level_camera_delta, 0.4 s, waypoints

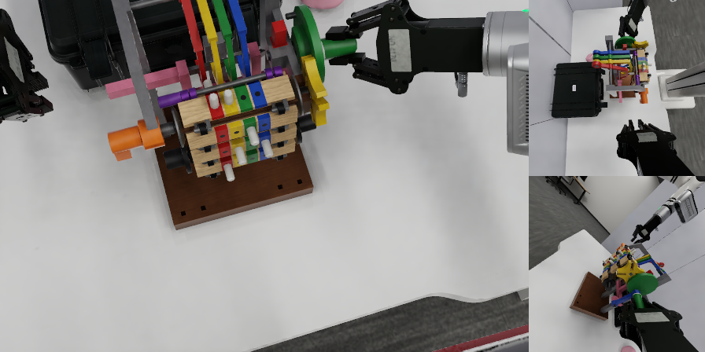R 77 610 353, -91 37 21, -17 -77 62, 20. L -193 538 267, 16 99 7, 28 2 -96, 18. Camera 822, 0 94 34, 100 0 0

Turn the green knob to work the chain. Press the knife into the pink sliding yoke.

R504498486501500500488 L500500500499501501499
